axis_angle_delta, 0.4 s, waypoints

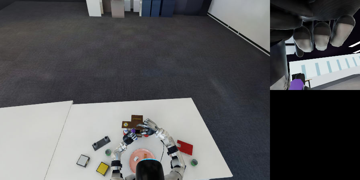R 327 8 268, 5 81 -59, -49 -49 -72, 43, tips -15 -69 126, -15 -125 125, -1 -82 78, 13 -84 73, 29 -89 66. L 329 48 234, 14 -19 97, 82 -53 -22, 23, tips 21 73 133, 19 108 131, 20 80 82, 32 83 74, 44 86 63. Camera -127 66 1125, 68 -3 -73, -1 -100 3

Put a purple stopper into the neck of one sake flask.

right position: 0.0 0.0 0.0; rotation: 0.23 0.76 -0.61 0.1; gripper: 4.1; thumb: 0.0 0.0 0.0; index: 0.0 0.0 0.0
left position: -0.2 -0.8 1.0; rotation: -0.20 -0.77 -0.61 2.6; gripper: 0.0; thumb: 0.0 0.0 0.0; index: 0.0 0.0 0.0
